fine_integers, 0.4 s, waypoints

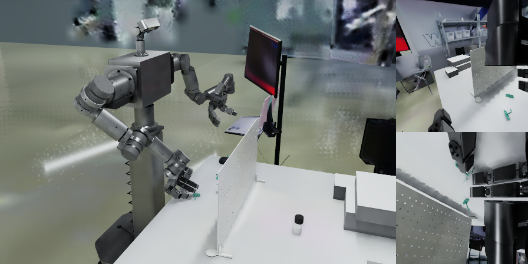R 261 4 25, 86 7 -50, -6 -97 -23, 24, tips -109 -53 141, -107 -76 139, -84 -93 140, -51 -80 42, -35 -101 42. L 338 444 340, 92 0 -39, 14 -94 32, 168, tips -105 4 160, -204 187 112, -182 211 113, -47 84 41, -29 104 40. Camera 898 -1679 1015, -32 88 -34, 94 34 0
26144,444,2481,-25694,2509,-14638,2385,-10862,-5308,14066,-10656,-7567,13897,-8418,-9318,13959,-5089,-7961,4246,-3455,-10118,4202,33769,44434,33975,24269,4353,16165,16800,-10487,396,16016,-20435,18673,11213,-18200,21148,11253,-4652,8351,4113,-2880,10379,3979

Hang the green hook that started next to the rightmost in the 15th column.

26041,541,2141,-25688,2559,-14628,1144,-10943,-5525,13872,-10184,-7067,13543,-7934,-8767,13581,-5116,-7978,4188,-3477,-10131,4144,33770,44439,33970,24270,4362,16157,16800,-10489,430,16015,-20414,18654,11238,-18168,21118,11292,-4653,8351,4112,-2900,10393,3916
